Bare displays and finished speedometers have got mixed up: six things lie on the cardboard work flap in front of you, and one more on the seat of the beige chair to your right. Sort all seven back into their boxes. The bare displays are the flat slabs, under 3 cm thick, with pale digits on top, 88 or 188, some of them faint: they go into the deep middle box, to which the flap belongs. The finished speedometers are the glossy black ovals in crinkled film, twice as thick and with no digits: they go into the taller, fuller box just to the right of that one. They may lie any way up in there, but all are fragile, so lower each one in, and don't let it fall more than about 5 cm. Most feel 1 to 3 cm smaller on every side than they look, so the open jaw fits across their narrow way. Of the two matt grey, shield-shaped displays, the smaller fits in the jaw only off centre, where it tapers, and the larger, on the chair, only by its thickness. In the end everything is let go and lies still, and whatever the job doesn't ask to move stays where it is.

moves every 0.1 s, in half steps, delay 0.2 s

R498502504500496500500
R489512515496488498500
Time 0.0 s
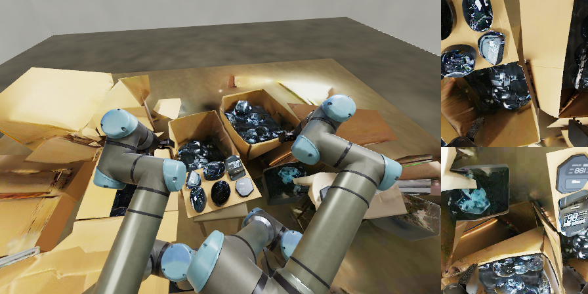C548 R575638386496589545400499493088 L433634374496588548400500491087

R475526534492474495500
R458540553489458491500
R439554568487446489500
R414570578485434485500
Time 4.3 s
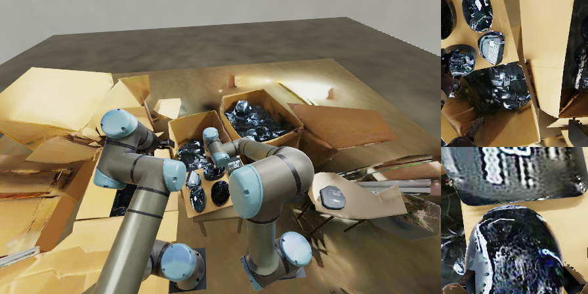C548 R484722405500600500523500403088 L433634374496588548400500491087

R500522500
R500520500
R500514500500498500460
R500506498500498500460
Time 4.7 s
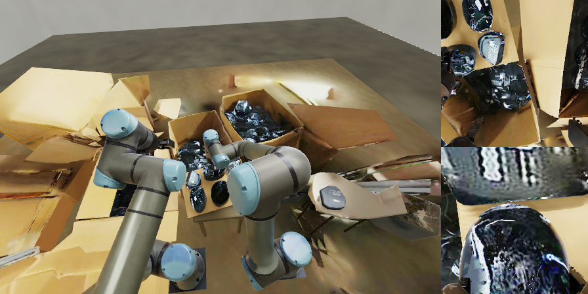C548 R484726405500600500523500403088 L433634374496588548400500491087

R500502500500500500460
R500500500498500500460
R500500500498500500460
R500500500500500500460
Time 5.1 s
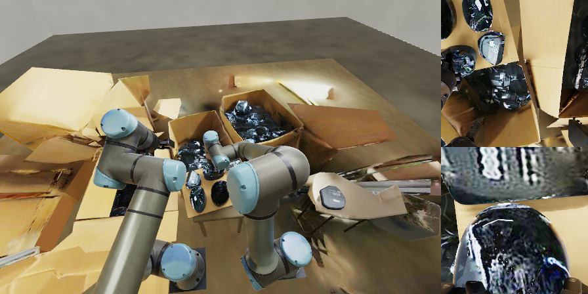C548 R484727405501600500524500403063 L433634374496588548400500491087

R500500500500500502460
hold
hold
hold
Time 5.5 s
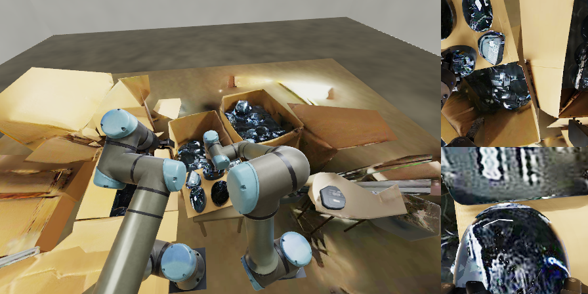C548 R484727405500600500524500403062 L433634374496588548400500491087

hold
R500488500
R500476500
R500476500
R500474502502500500460
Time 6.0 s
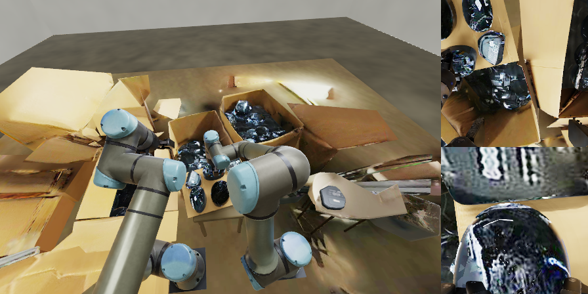C548 R485726404500600499524499403061 L433634374496588548400500491087

R500472502502500500460
R500472502500500500460
R498472502500500500460
R498470502
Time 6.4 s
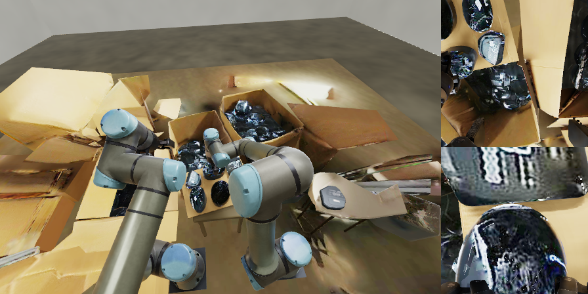C548 R485722404500600500524500403057 L433634374496588548400500491087

R500472502
R500484502
R500494500
hold
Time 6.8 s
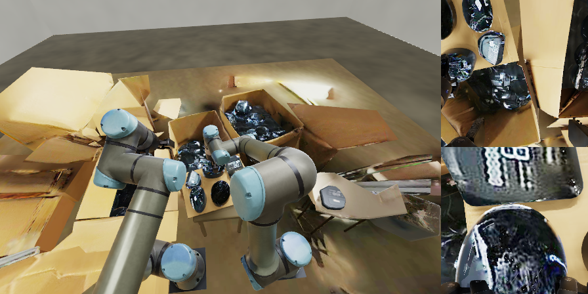C548 R485718404500600499524499403057 L433634374496588548400500491087

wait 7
R508492525502508500490
R536472589504530504490
R584442675507562509490
R643418745511590513490
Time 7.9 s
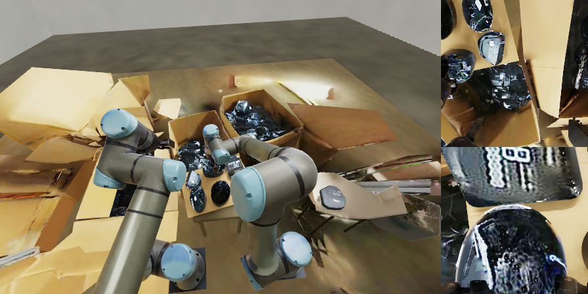C548 R485716407500600500521501402057 L433634374496588548400500491087

R610440674507566509490
R649432685509572511490
R700418695511584515490
R686426676511576513490
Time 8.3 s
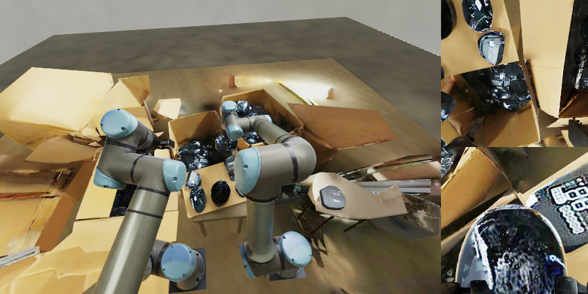C548 R505704442495600508477506403057 L433634374496588548400500491087

R696430643509572513490
R706430621509570511490
R689436610509562509490
R646458567505546508490
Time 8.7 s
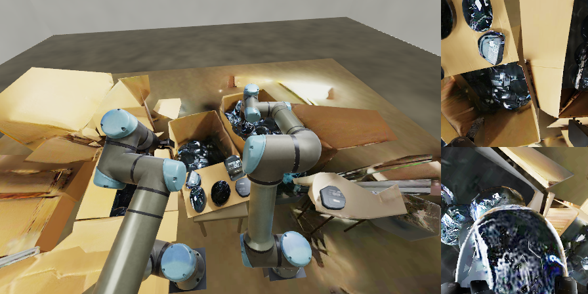C548 R539689471493598517436509424056 L433634374496588548400500491087

R593476539504528506490
R584478534504524504490
R518502505
R500506500
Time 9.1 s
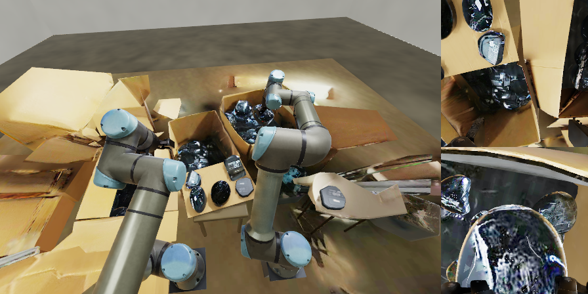C548 R567680485495597524416509447056 L433634374496588548400500491087

R500504500
R500504500
R500504500
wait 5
R505508510
R519526539500504502490
R538556581502508502490
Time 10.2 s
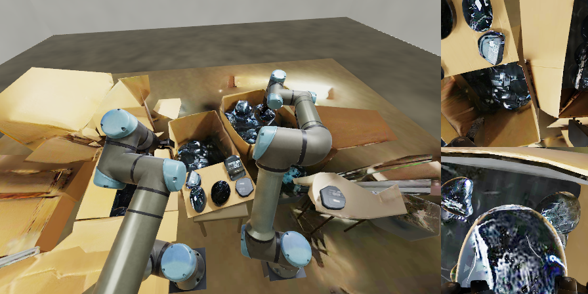C548 R568680486495597524415508448056 L433634374496588548400500491087

R560586617502514502490
R575620634502514502490
R586646639502516502490
R591670631502516502490
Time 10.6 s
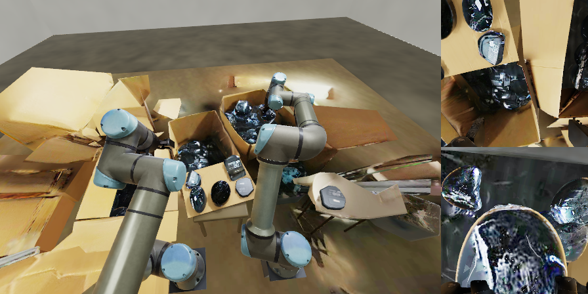C548 R575692500495597524412508452056 L433634374496588548400500491087

R588680617502518502490
R583678596502516502490
R571660571502514502490
R555628548502510502490
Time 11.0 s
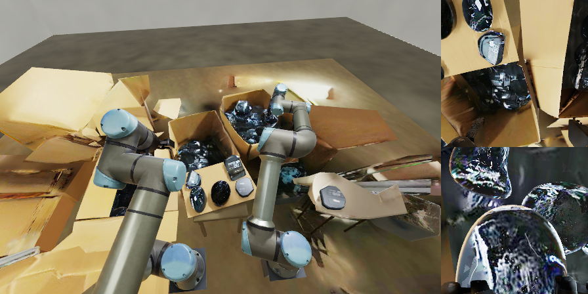C548 R590722523497597526408507462056 L433634374496588548400500491087

R532582526502508502490
R515538511
R504508502
hold
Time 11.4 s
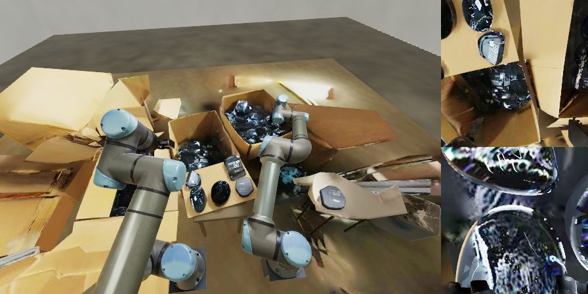C548 R599743531497596527406506467056 L433634374496588548400500491087

hold
R502496502
R502496502
hold
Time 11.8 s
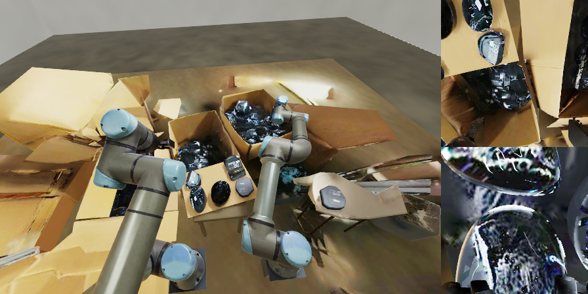C548 R599744531497596527406506468056 L433634374496588548400500491087

hold
hold
R500502498500500500532
R500502498500500500532
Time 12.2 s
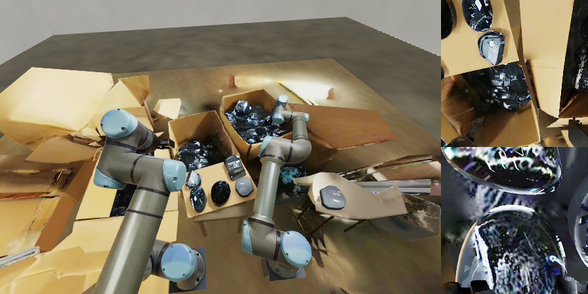C548 R600743532497596527406506468056 L433634374496588548400500491087

R500500500500500500532
R500492502500500500525
R500494502500500500513
hold
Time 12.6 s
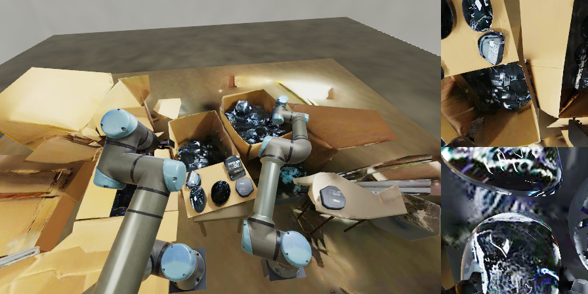C548 R600743532497596527405506468080 L433634374496588548400500491087

hold
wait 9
R496492498
R489474489
R476444474
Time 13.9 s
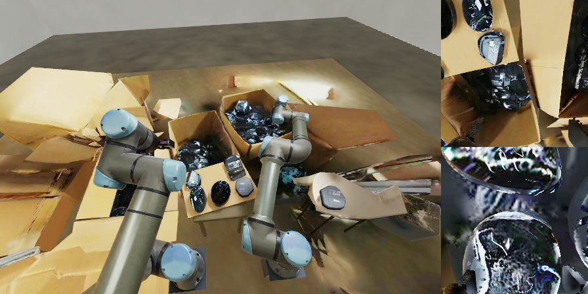C548 R600743532497596527405506468087 L433634374496588548400500491087

R463408459
R452392440
R443384424502502498500
R441386407
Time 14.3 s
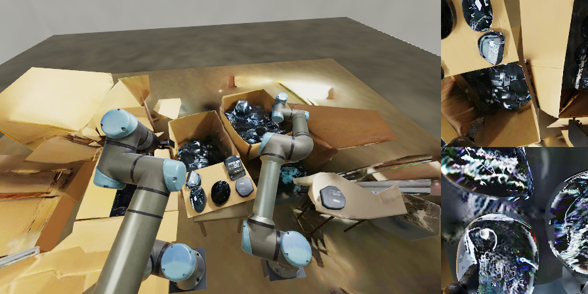C548 R595734526497596527405506468087 L433634374496588548400500491087

R439392397
R444406394
R449420402504502498500
R460440419
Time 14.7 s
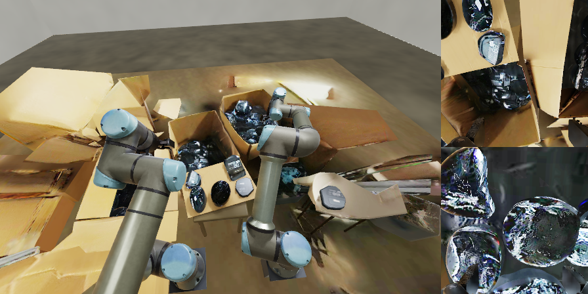C548 R584716509498596527405506469087 L433634374496588548400500491087

R474462446
R488480475
R496490494
R500492500
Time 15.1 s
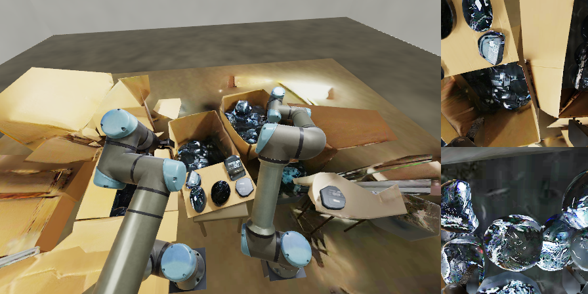C548 R577707496498596528405507470087 L433634374496588548400500491087

R502494500
R502496500
hold
hold
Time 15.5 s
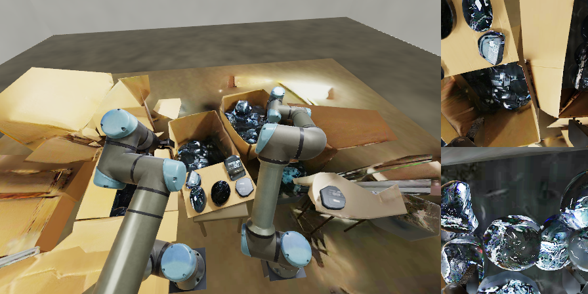C548 R577706496498596529405507470087 L433634374496588548400500491087

hold
R484498493
R442494470496502502500
R381490433492504505500
R326486389487506507500
R289488346485506507500
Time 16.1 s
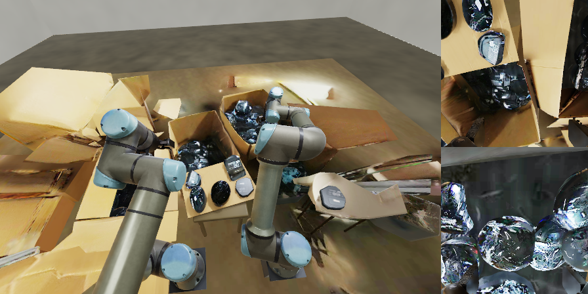C548 R571706492498596527405507470087 L433634374496588548400500491087

R272490303483506507500
R350494361488504503500
R355498337488506503500
R352508301486508501500
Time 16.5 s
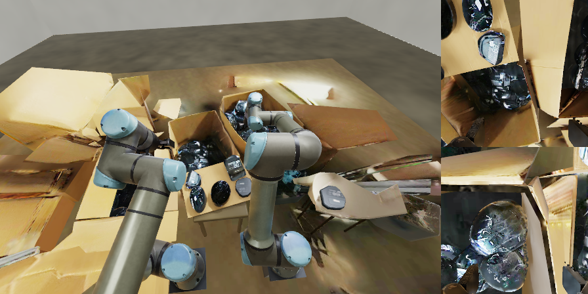C548 R535704465495598519404500473087 L433634374496588548400500491087

R367508318488506501500
R393510312488506499500
R407518289486506497500
R416518307488506497500
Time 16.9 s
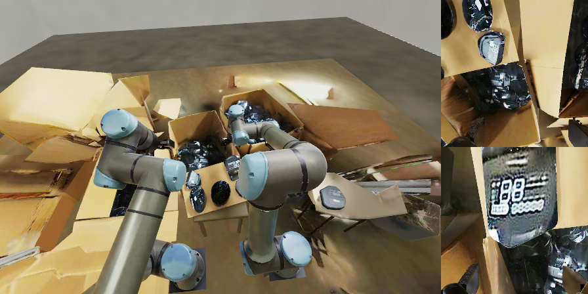C548 R512704434495599512403498477087 L433634374496588548400500491087

R443518325490506497500
R457526322490506495500
R456532278488506495500
R478528332492504493500
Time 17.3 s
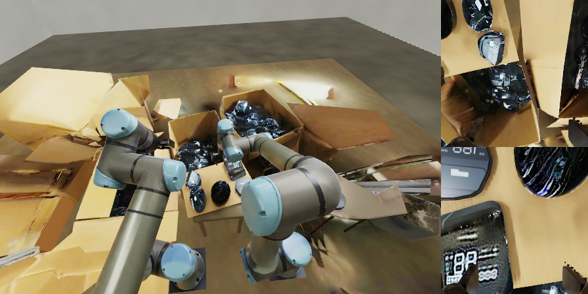C548 R499708400497600505402498481087 L433634374496588548400500491087

R492520395494504496500
R495510454
R499502488
hold
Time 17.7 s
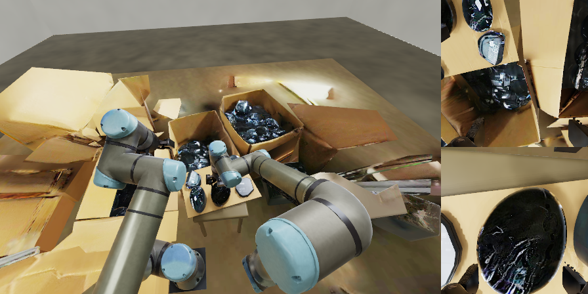C548 R494712372500600500401500484087 L433634374496588548400500491087

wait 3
R500508494
R501514486
R503520480
R504520478
R503518482
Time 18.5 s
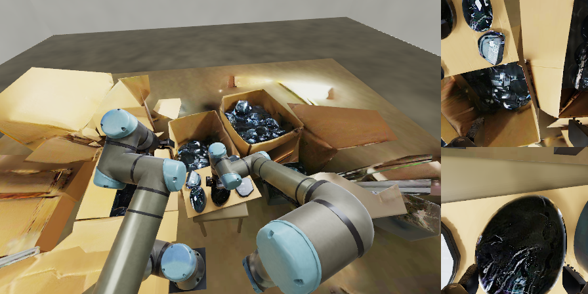C548 R495714370500600500401500484087 L433634374496588548400500491087

R501518486
R501512492
R500510496
R500508498
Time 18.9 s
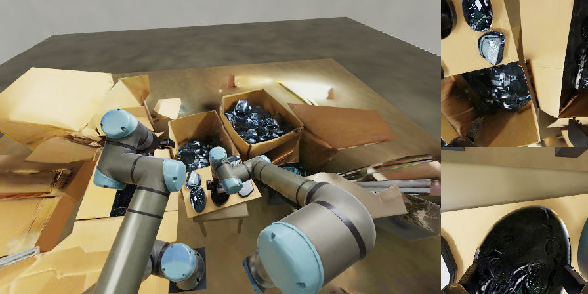C548 R495717367500600500401500484087 L433634374496588548400500491087

R500510498
R500510498
R500510500
R500510500
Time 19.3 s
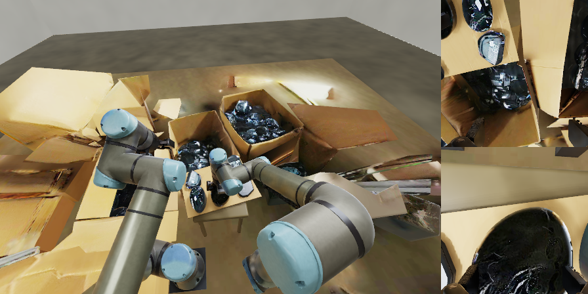C548 R495718367500600500401500484087 L433634374496588548400500491087

R500510500
R500510498
R500510500
R500510500
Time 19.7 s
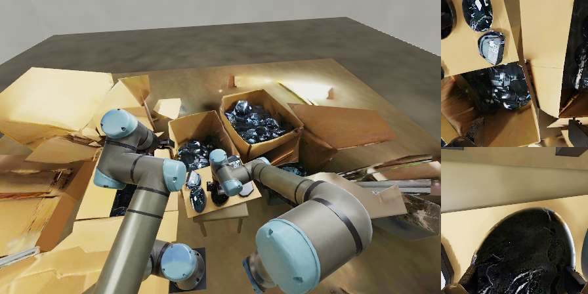C548 R495719367500600500401500484087 L433634374496588548400500491087

R500510500
R500516498
R500520498
R500524500
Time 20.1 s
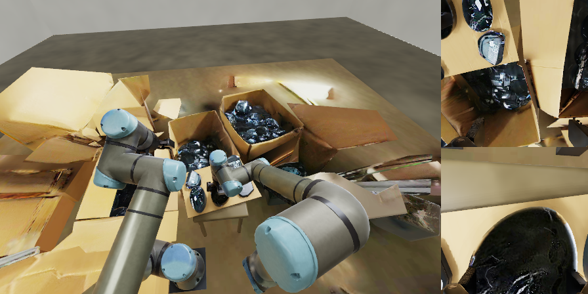C548 R495721367500600500401500484087 L433634374496588548400500491087

R500522500
R500522500
R502522498
R502514500500502500460
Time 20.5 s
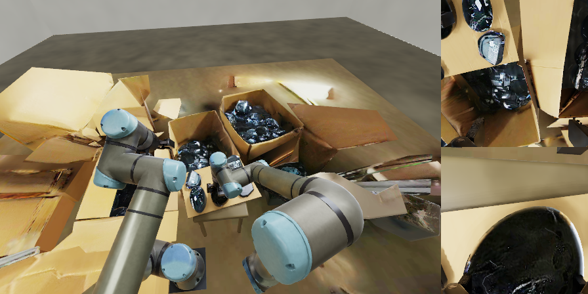C548 R495724367500600500401500484087 L433634374496588548400500491087

R500508500500502500460
R500502500500502500460
R500502500500500500460
R500500500500500500460
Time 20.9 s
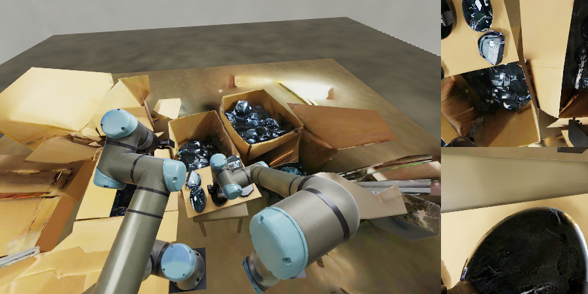C548 R495727367500600500401500485069 L433634374496588548400500491087

R500500500500500500460
R500500500500500500460
hold
hold
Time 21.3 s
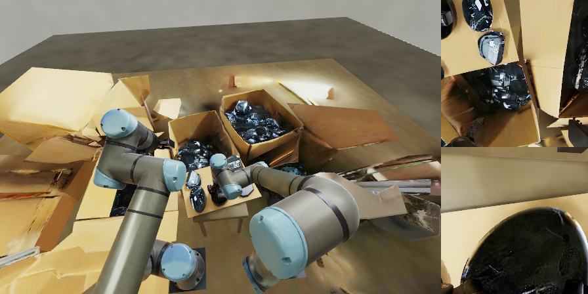C548 R495727367500600500401500485065 L433634374496588548400500491087

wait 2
R500488500
R500476500
R500472500
R500472502
R500470502
R498468502
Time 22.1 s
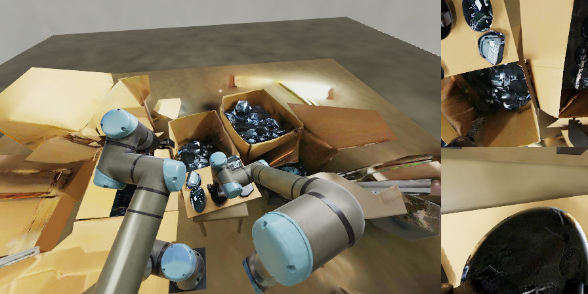C548 R495723366500600500401500485065 L433634374496588548400500491087

R500468502
R500468502
R500470502
R498482502
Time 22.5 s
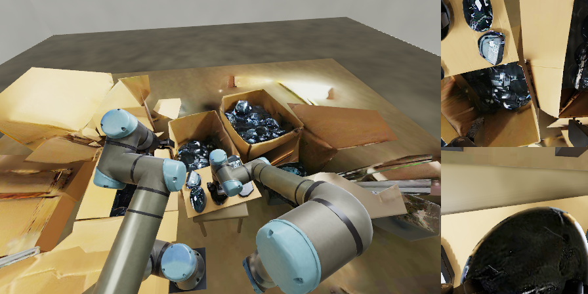C548 R495718366500600500401500485065 L433634374496588548400500491087

R500494502
hold
hold
hold
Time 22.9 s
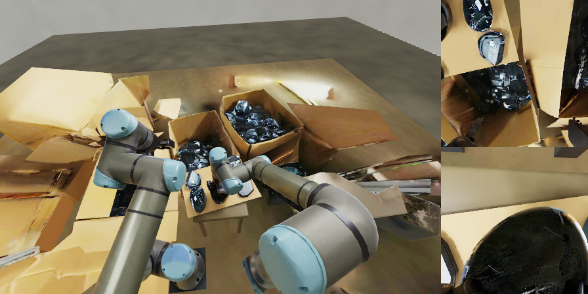C548 R495716367500600500401500485065 L433634374496588548400500491087

hold
R499496512
R503486544
R509474591
R522464638
R535460675500502500490
R557456705
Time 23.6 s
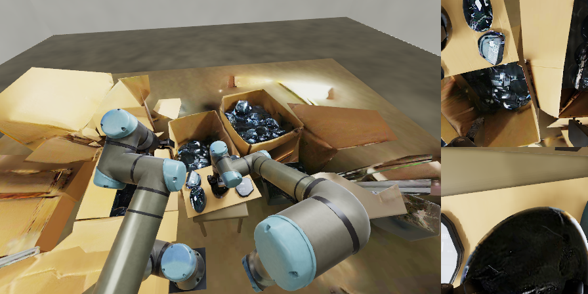C548 R496713377500600500401500485065 L433634374496588548400500491087

R580458722500504500490
R606460728
R626466722
R643472707500502500490
